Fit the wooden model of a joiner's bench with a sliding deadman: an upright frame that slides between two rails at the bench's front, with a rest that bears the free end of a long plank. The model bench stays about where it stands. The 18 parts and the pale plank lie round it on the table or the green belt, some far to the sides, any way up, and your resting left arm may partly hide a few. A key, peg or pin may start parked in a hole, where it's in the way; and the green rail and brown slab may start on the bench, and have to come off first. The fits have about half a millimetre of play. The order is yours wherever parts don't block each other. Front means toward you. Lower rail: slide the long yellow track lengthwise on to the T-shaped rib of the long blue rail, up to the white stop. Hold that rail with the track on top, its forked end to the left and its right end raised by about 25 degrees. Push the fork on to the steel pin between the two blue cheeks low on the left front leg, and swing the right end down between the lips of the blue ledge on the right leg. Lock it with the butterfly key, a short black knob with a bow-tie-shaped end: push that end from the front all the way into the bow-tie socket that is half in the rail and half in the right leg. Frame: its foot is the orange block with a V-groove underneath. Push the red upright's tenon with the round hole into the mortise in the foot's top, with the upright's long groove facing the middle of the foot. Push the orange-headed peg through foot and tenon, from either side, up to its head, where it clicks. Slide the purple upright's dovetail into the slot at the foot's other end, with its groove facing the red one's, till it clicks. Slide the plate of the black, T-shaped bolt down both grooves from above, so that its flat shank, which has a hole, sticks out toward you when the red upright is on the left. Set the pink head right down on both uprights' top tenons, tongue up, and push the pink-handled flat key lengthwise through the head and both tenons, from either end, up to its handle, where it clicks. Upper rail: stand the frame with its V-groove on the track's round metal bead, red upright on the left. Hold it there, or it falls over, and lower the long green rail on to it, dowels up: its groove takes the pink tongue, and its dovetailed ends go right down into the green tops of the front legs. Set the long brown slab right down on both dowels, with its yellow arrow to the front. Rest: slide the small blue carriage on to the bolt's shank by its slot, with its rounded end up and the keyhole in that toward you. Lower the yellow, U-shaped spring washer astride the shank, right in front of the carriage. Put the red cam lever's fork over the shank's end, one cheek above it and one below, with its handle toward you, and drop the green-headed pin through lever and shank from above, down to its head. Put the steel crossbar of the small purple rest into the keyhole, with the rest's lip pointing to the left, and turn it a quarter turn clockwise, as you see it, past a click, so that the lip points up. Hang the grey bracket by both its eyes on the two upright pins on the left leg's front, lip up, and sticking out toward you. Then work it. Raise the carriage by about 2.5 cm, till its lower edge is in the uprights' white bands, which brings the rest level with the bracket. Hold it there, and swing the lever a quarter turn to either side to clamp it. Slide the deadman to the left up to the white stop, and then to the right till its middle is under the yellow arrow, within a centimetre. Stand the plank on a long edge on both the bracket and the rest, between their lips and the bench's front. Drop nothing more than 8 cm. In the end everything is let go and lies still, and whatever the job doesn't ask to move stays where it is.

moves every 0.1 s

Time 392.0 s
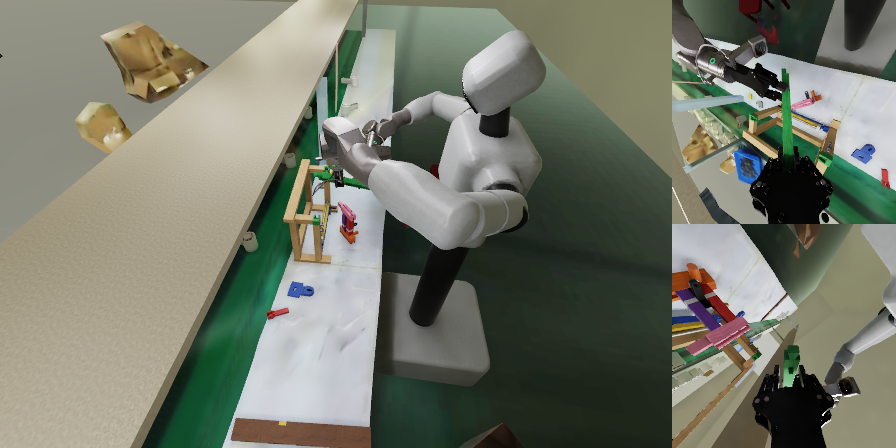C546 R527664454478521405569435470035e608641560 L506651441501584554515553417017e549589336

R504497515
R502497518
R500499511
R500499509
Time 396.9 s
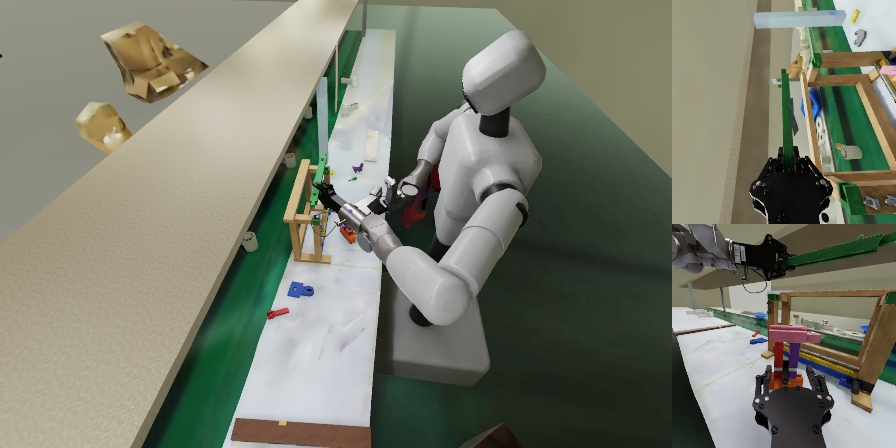C546 R522711459415499448448497585063e616666547 L487656442436500577500600499017e552621322

R501501497497501497500 L502500501
R501499496 L502500501
R501499497 L501500501
R501500497
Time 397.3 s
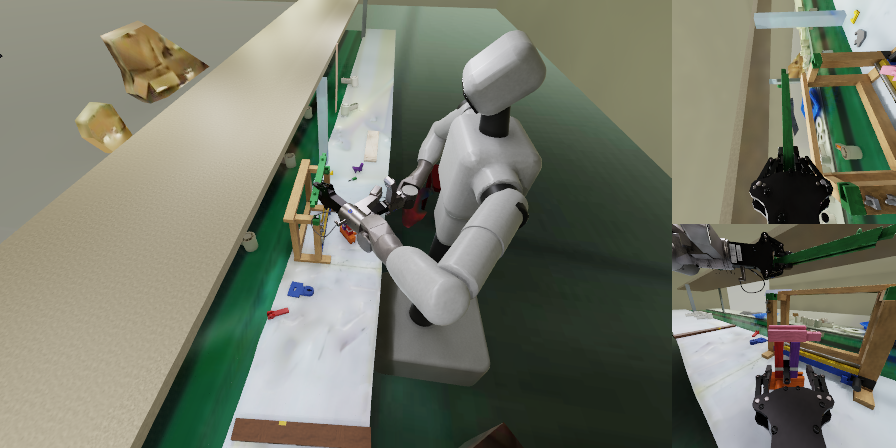C546 R522711458414500448448499586063e616667547 L488656442436500577500600499017e552621322

R501500498
R501500498
R501500498
R501500498
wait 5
R492500495
R486500491
R484498491
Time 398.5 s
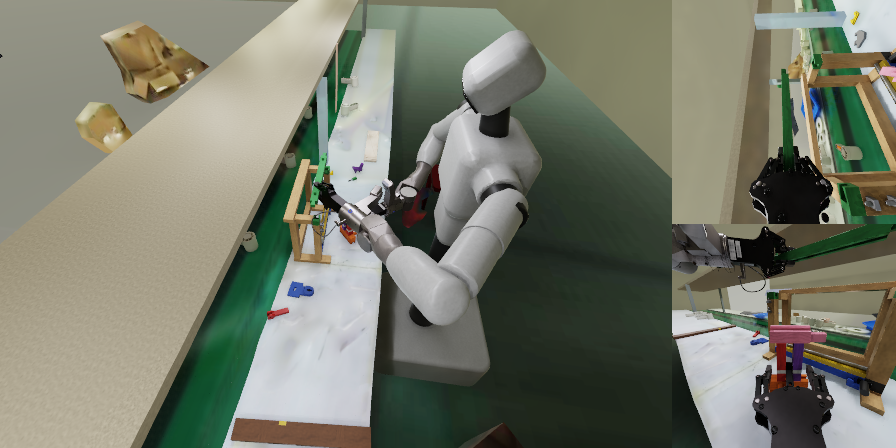C546 R519711456415500448448500585063e614669545 L488656442437500577500600500017e552621322

R490498496
R492499497
R491500496
R491498496
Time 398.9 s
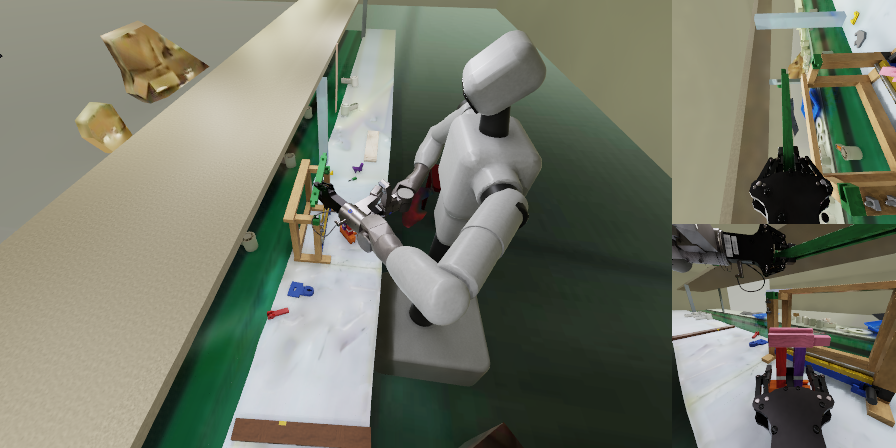C546 R516711454415500448448500585063e613670544 L488656442437500577500600500017e552621322

R492498497
R492499497
R492499497
R492499497
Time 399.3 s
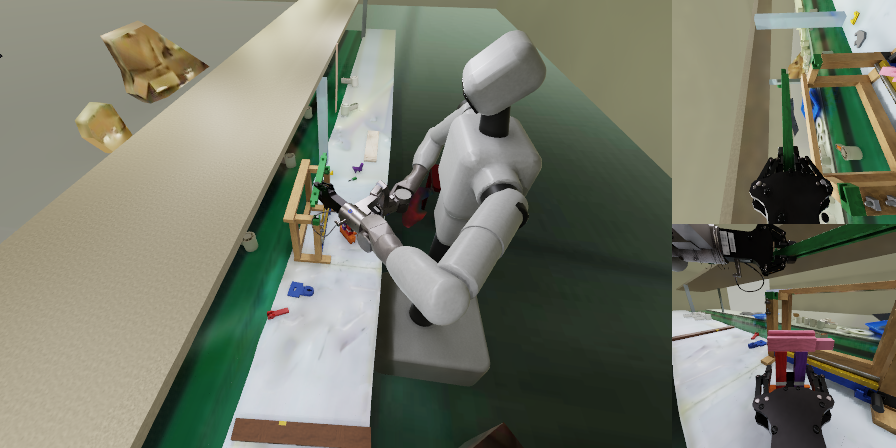C546 R514711452415500448448500585063e611671542 L488656442437500577500600500017e552621322

R495499498
R497499500
R498500501500500500460
R498500501500500500460
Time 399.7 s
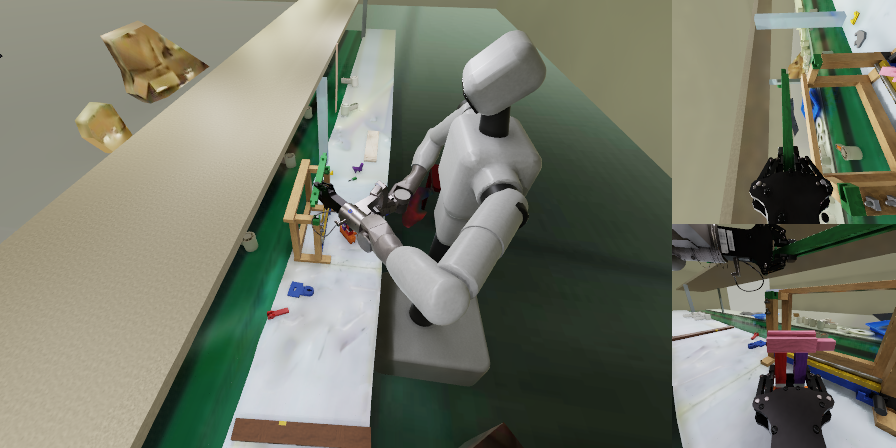C546 R513711452415500448448500585050e611672542 L488656442437500577500600500017e552621322

R499499500500500500460
R499499500500500500460
R499499500500500500460
R499499500500500500460
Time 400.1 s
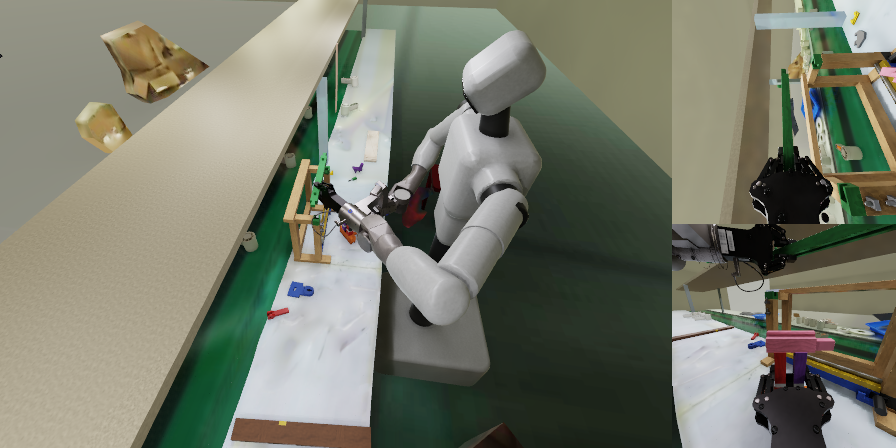C546 R513711452415500448448500585049e611671542 L488656442437500577500600500017e552621322

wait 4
R499490500
R500481500
R499473501
R498472502500501500490
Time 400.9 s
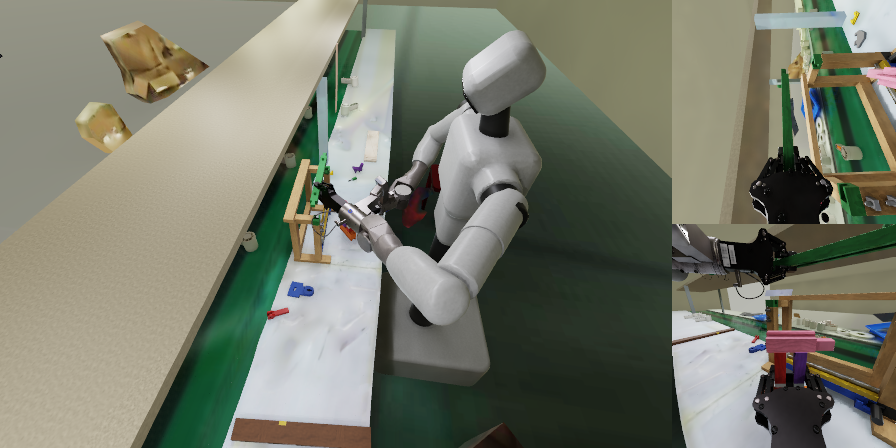C546 R513704452415501448448500585049e611670544 L488656442437500577500600500017e552621322

R494478508500507501490
R491485513499512501490
R488490516499516500490
R486487517499519500490
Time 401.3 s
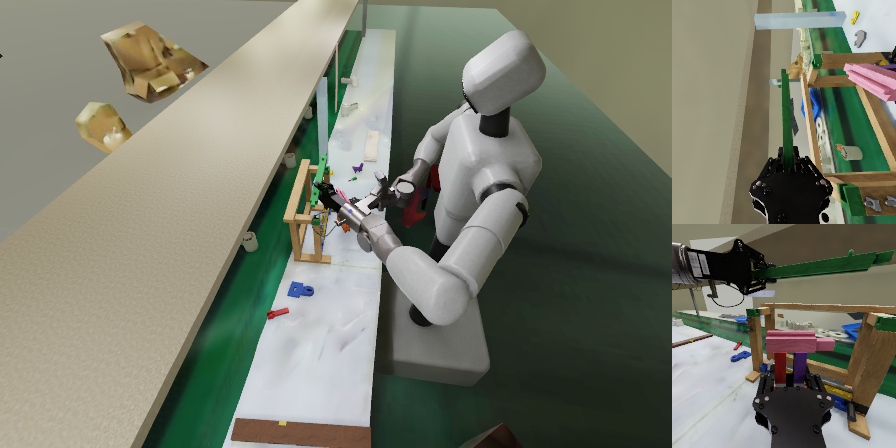C546 R509699458407501463463499593049e612670544 L488656442437500577500600500017e552621322

R483485520499523501490
R482484522499525501490
R484485518499521500490
R486487515499518501490
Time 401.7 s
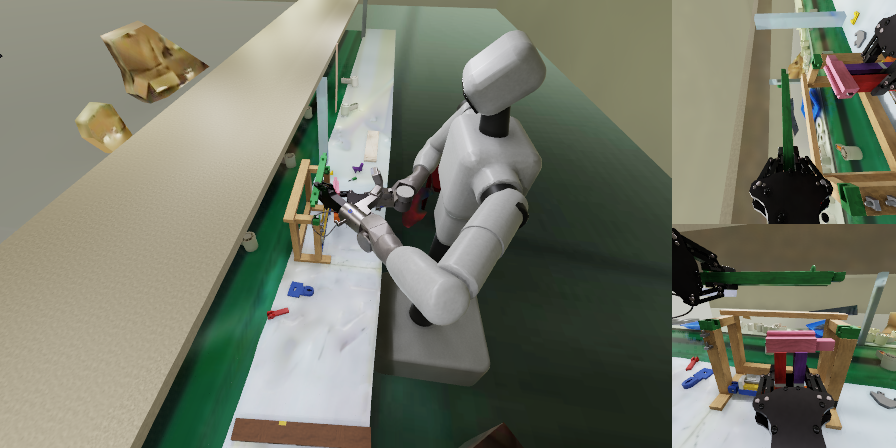C546 R501693468400501499499499600049e610678534 L488656442437500577500600500017e552621322

R484491512499513501490e498516476
R481497508499509500490e498514478
R480501507499505500490
R480504503
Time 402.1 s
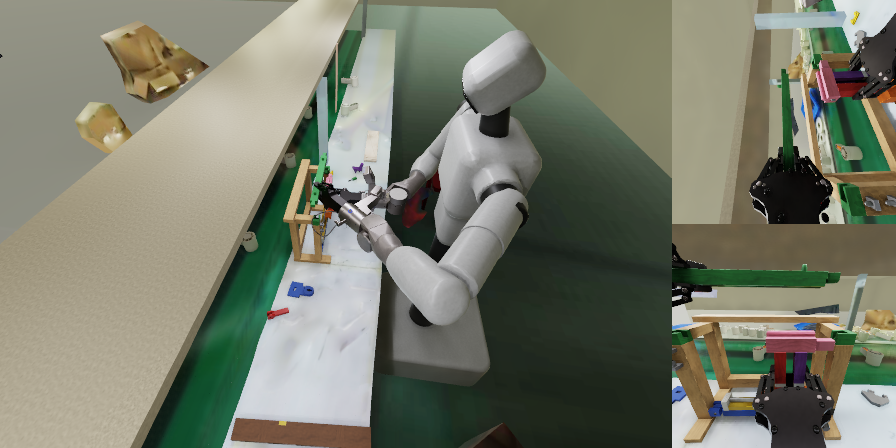C546 R493693471400501510510500600049e608683527 L488656442437500577500600500017e552621322

R484502502
R489500502
R495499501
R498499500
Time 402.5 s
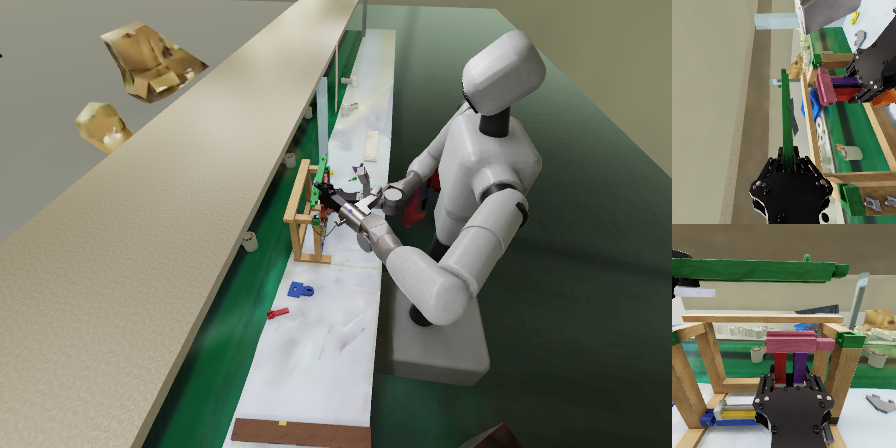C546 R490693472400501510510500600049e606683526 L488656442437500577500600500017e552621322

hold
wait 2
R500501500
R501503500500501500490
R501504500
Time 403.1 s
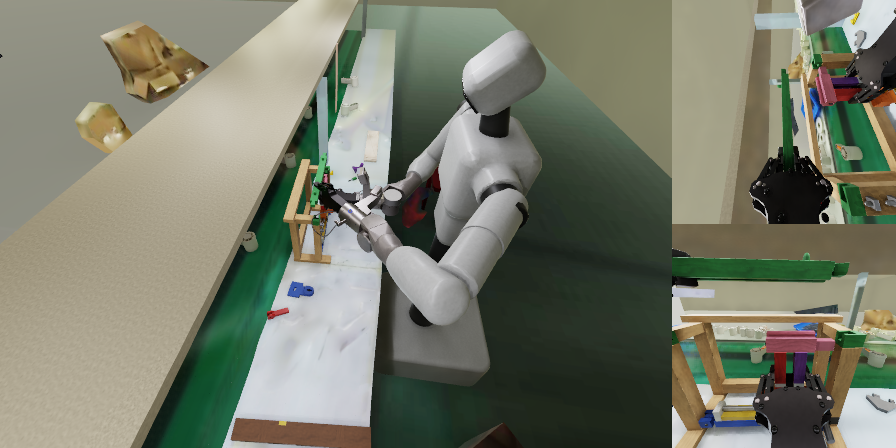C546 R489694472401501511511500599049e606683525 L488656442437500577500600500017e552621322

R501504499
R501504500
R501504499
R501504499
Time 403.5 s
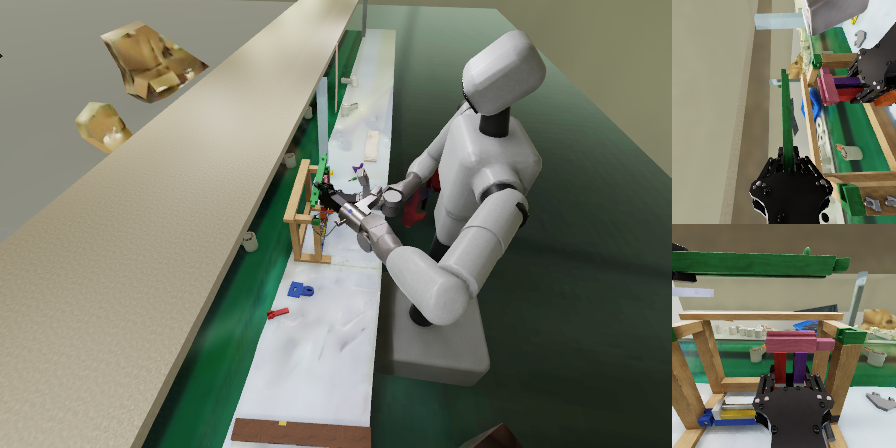C546 R489695472401501511511500599049e606684525 L488656442437500577500600500017e552621322

R501504499
R501503500
R501503499e505503496
R501504499e505503495
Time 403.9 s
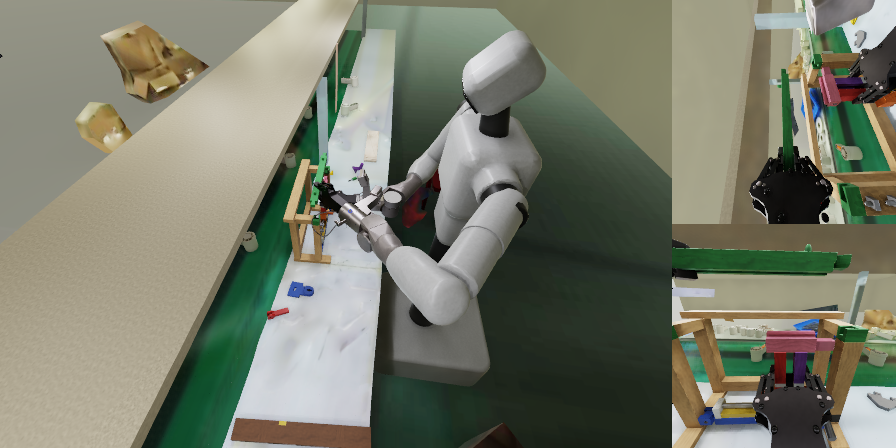C546 R489696472401500511511500599049e607684524 L488656442437500577500600500017e552621322

R501505500
R500504500
R500504500
R501504500
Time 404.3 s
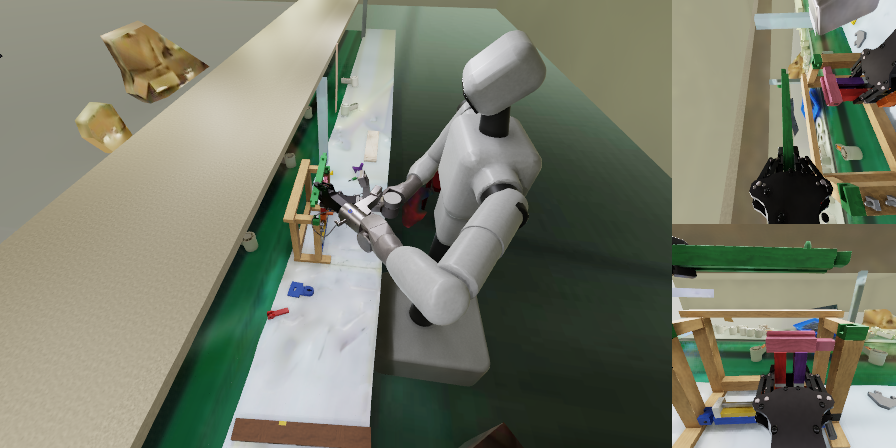C546 R489696472401500511511500599049e607685523 L488656442437500577500600500017e552621322

R500500500
hold
hold
hold
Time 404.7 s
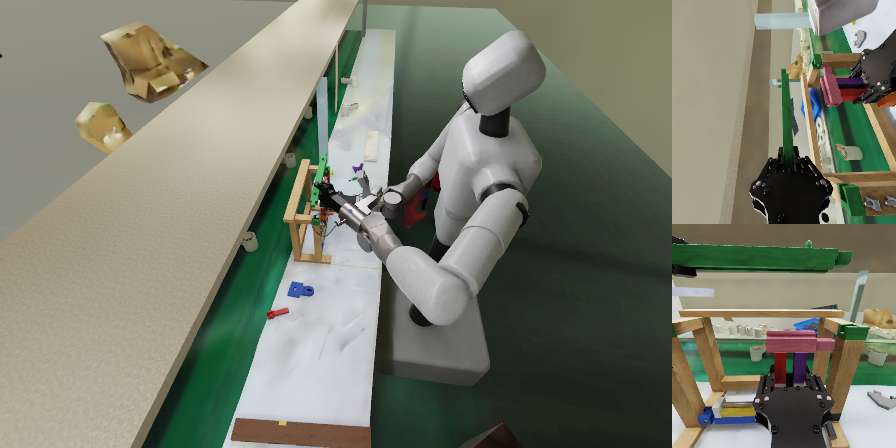C546 R489696472401500511511500599049e607685523 L488656442437500577500600500017e552621322

hold
R501500500500500501490
hold
hold
hold
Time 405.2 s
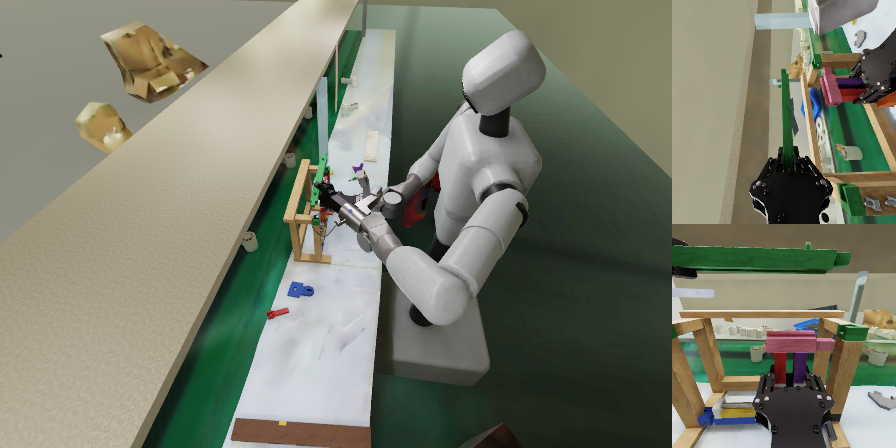C546 R490696472401500511511500599049e607685523 L488656442437500577500600500017e551621322

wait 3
L505508504
L509516508
L514524512
L516528513
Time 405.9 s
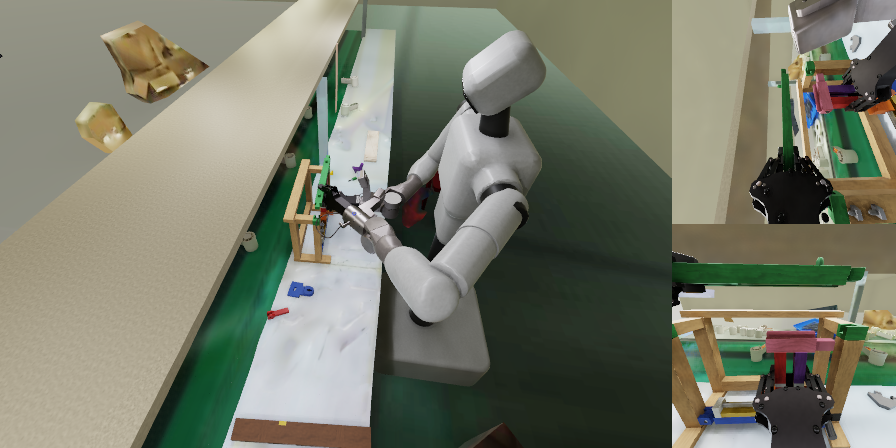C546 R490696472401500511511500599049e607685523 L492662445436499577499600500017e548624325

L511526512501500499490
L505523510
L493516505
L486510503
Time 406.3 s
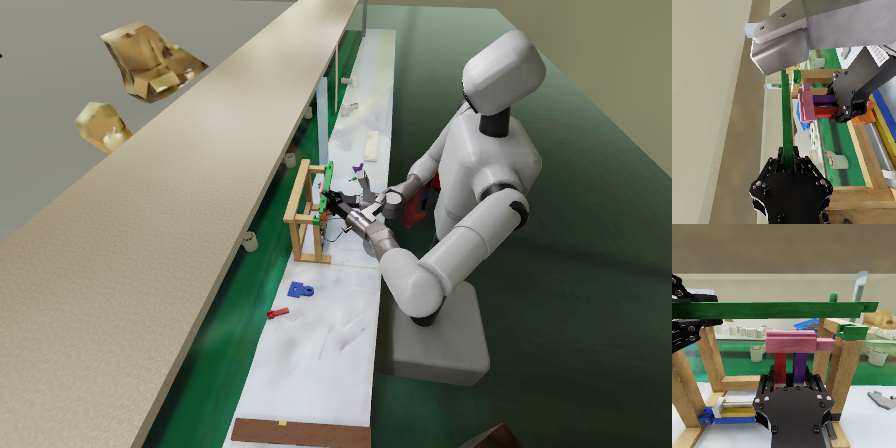C546 R490696472401500511511500599049e607685523 L492670449437500577500600501017e545629330

L486504501
L491503501
L495501500
L497500500
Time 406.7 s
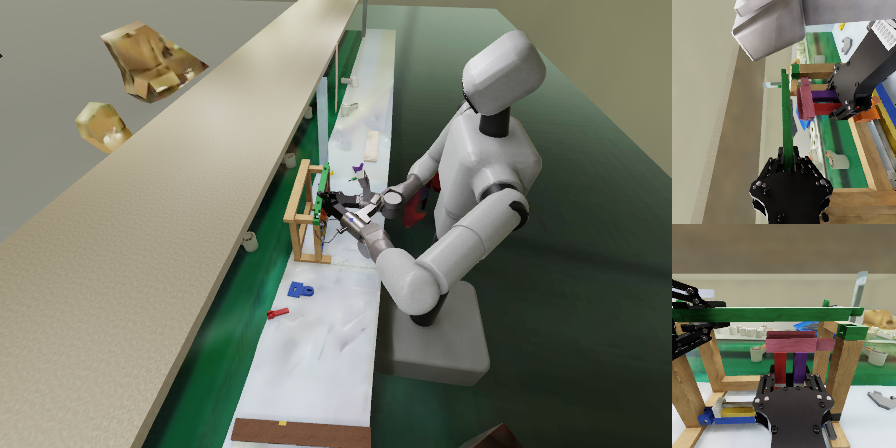C546 R490696472401500511511500599049e607685523 L489671449437499577500600501017e544630331

hold
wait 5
L501501499499500499490
L501503499499501498490
L501502499
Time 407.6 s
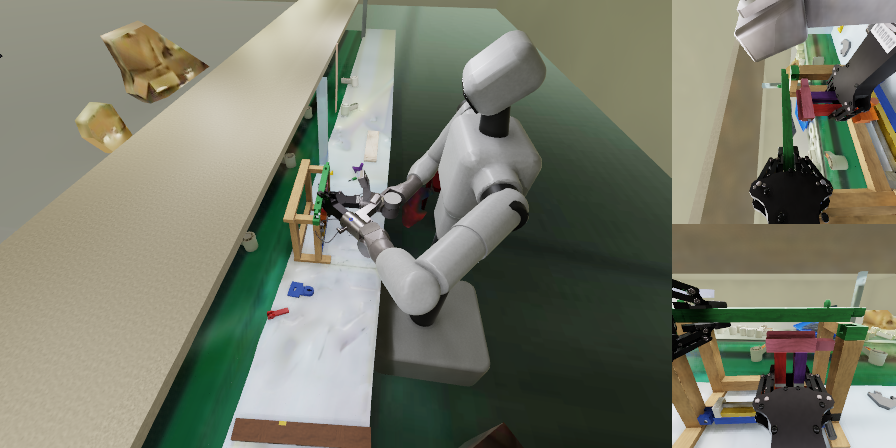C546 R490696472401500511511500599049e607685523 L489671450437501578501600500017e544629331

L499503498
L499504498
L500504499
L501504499
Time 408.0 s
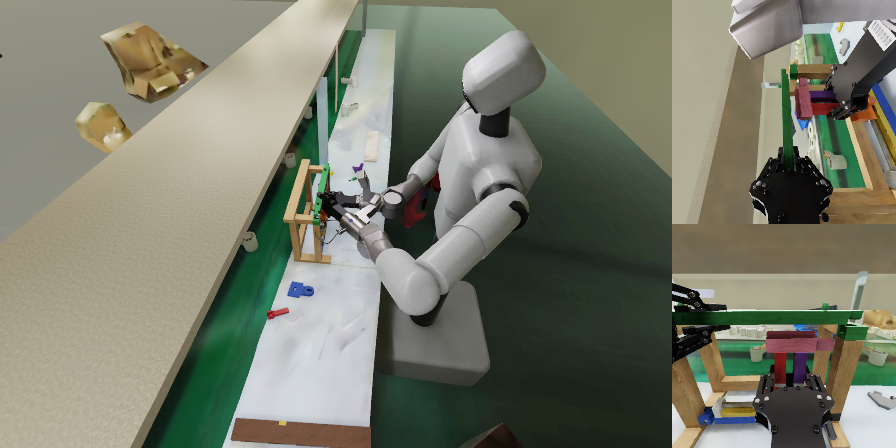C546 R490696472401500511511500599049e607685523 L489672449437501578502600500017e544630331

L500504499
L500505499
L501505500
L501504500
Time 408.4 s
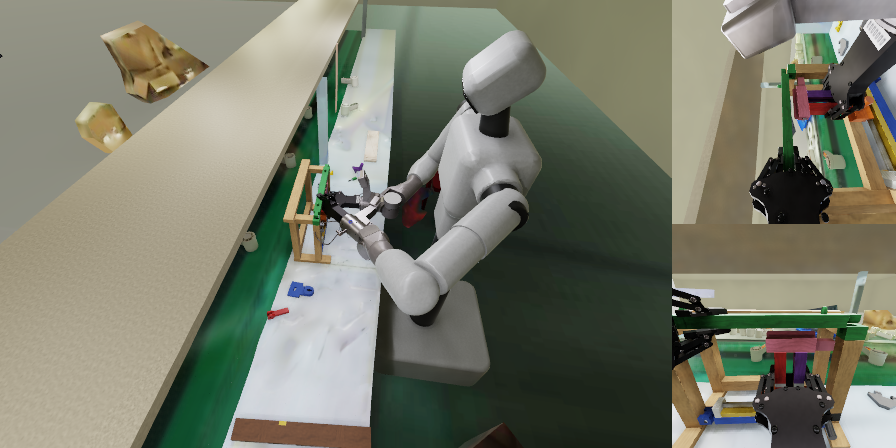C546 R490696472401500511511500599049e607685523 L489674449437501578502600500017e544630332

L501504500
L501506500
L501508500
L500508500
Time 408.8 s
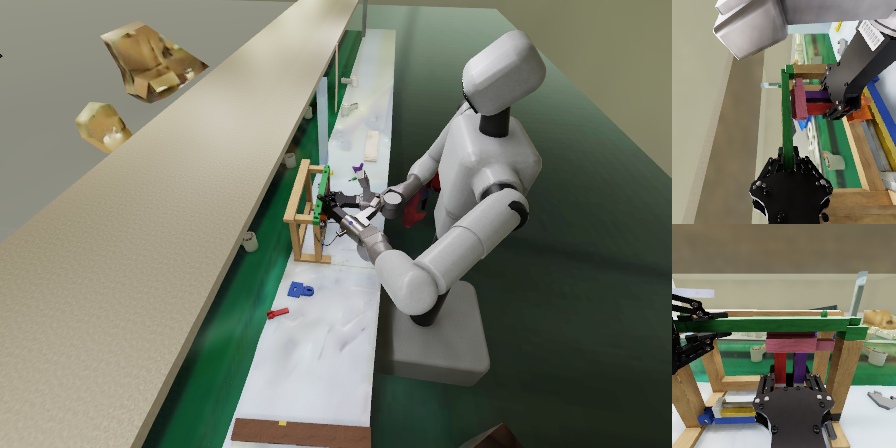C546 R490696472401500511511500599049e607685523 L489675449437500578501600501017e543631332

L500507499
L500500500500500500490
L500500500
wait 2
L500503500
